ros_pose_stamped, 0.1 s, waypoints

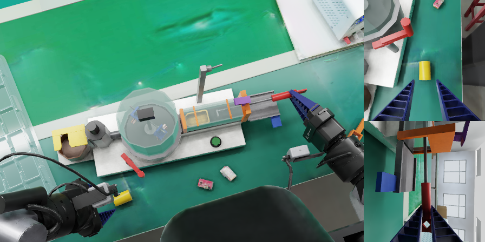R 349 -316 96, 91 38 -19, 20 3 98, 16. L 237 168 60, 6 -58 -81, -100 -9 0, 42. Camera 138 21 1119, 22 -7 -97, -29 -96 0
right_pose: {position: {x: 0.3488, y: -0.3159, z: 0.0957}, orientation: {x: 0.444, y: 0.632, z: 0.536, w: 0.340}}
right_gripper: {position: 0.0165}
left_pose: {position: {x: 0.2373, y: 0.1677, z: 0.0601}, orientation: {x: 0.702, y: -0.643, z: 0.228, w: 0.205}}
left_gripper: {position: 0.0420}

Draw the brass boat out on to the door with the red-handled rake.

right_pose: {position: {x: 0.3436, y: -0.3070, z: 0.1019}, orientation: {x: 0.443, y: 0.632, z: 0.537, w: 0.340}}
right_gripper: {position: 0.0000}
left_pose: {position: {x: 0.2391, y: 0.1567, z: 0.0412}, orientation: {x: 0.703, y: -0.641, z: 0.228, w: 0.207}}
